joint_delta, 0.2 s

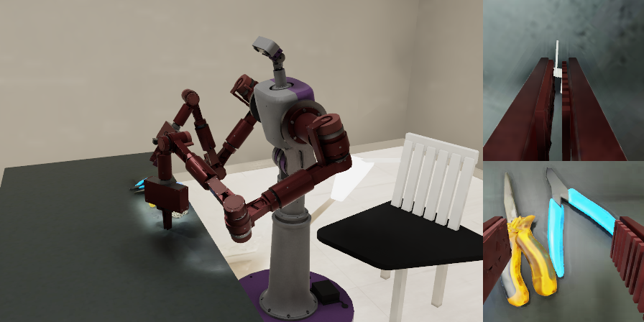R joints 141 -92 -91 -122 0 127 -2, 504 -257 109, 58 4 -82, 7 -100 0, 51. L joints 9 82 -23 -87 -68 107 72, 525 138 12, 0 -1 -100, -61 79 -1, 3. Base. Camera 762 1707 820, -29 -89 -34, -95 31 0

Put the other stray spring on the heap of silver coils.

R500500500500500500500499 L500500500500501497501497 B500500500
